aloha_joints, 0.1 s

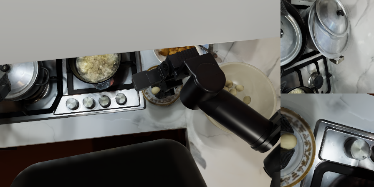R joints -16 -33 45 -107 44 31 83, 329 -117 24, -6 20 -98, 97 26 -1, 29. L joints 19 8 29 -153 -14 70 -55, 377 340 259, 79 -20 -57, -25 -97 0, 103. Camera 142 -36 874, 21 -2 -98, -10 -99 0
[0.331, 0.135, 0.514, -2.676, -0.242, 1.216, -0.965, 1.00, -0.278, -0.583, 0.788, -1.875, 0.770, 0.532, 1.446, 0.28]

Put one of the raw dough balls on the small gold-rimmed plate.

[0.331, 0.135, 0.514, -2.676, -0.242, 1.216, -0.965, 1.00, -0.278, -0.588, 0.784, -1.890, 0.771, 0.538, 1.456, 0.40]
